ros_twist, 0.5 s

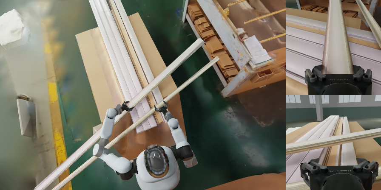R 535 -209 143, 94 17 -31, 18 -98 0, 102. L 616 68 97, 36 -70 -62, -89 -45 0, 84. Camera -1 15 1750, 38 -5 -92, -28 -96 -6

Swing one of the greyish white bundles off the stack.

right_twist: {linear: {x: 0.000, y: 0.000, z: 0.000}, angular: {x: 0.00, y: 0.00, z: 0.00}}
right_gripper: {position: 0.102}
left_twist: {linear: {x: 0.039, y: 0.079, z: -0.001}, angular: {x: -0.07, y: -0.04, z: 0.05}}
left_gripper: {position: 0.043}
